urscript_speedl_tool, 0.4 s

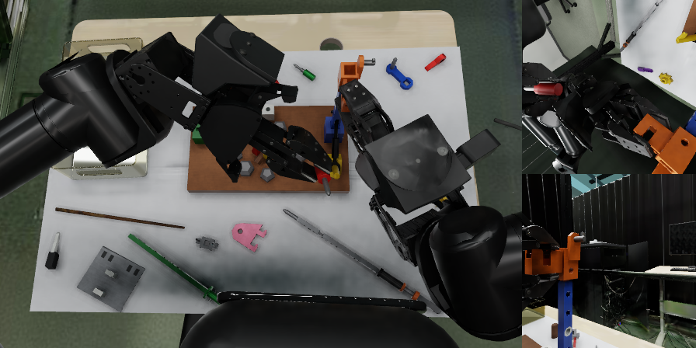R 87 577 282, -46 1 89, 1 100 -1, 28. L 33 517 164, 82 37 -43, 56 -65 51, 14. Camera 821, -6 96 29, 100 6 0

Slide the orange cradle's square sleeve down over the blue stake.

speedl(in_tool([0.000, 0.019, 0.000, 0.00, 0.00, -0.01]), a=5) # right
rq_move(255) # right
speedl(in_tool([0.000, 0.000, 0.000, 0.00, 0.00, 0.00]), a=5) # left
rq_move(255) # left
